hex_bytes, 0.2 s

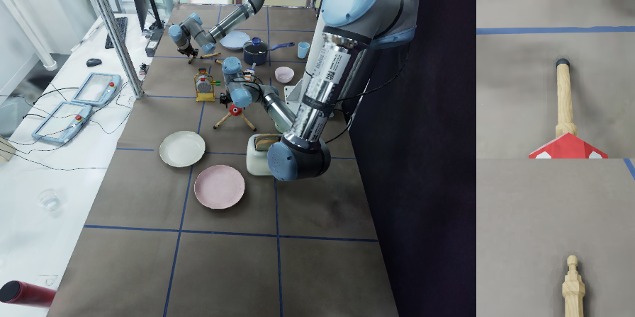R -305 980 1528, 11 82 56, 98 0 -21, 40. L -5 897 947, 5 97 26, 100 -3 -9, 86. Camera 1008, 1 82 57, 100 -1 0

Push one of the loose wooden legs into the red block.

7FE8018278008008008D38008018358008008000A5
